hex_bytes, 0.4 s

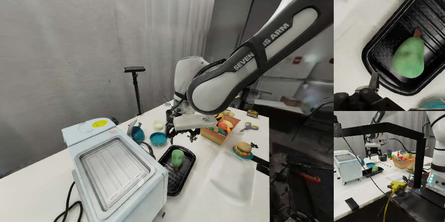R 73 354 365, 1 100 -1, -99 1 -16, 88. Camera 500, 1 47 88, 100 -2 0

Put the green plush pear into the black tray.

8058017FB800800800015
